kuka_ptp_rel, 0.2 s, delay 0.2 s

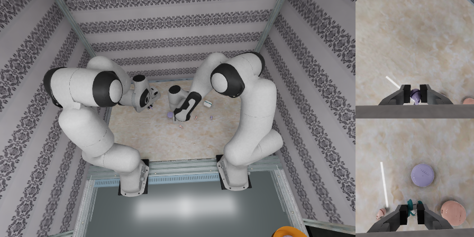R joints 17 27 21 -136 -28 160 24, 367 19 55, 0 1 -100, 99 -11 0, 14. L joints -16 8 2 -152 0 160 -8, 414 208 115, 0 0 -100, 65 -76 0, 15. Camera -191 -2 981, 49 1 -87, -5 -100 -5

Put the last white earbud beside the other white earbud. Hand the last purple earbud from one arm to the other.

R: PTP_REL {A1 0.21, A2 1.01, A3 -0.36, A4 0.51, A5 -0.71, A6 0.27, A7 0.47}
R: GRIP(10.2)
L: GRIP(11.1)
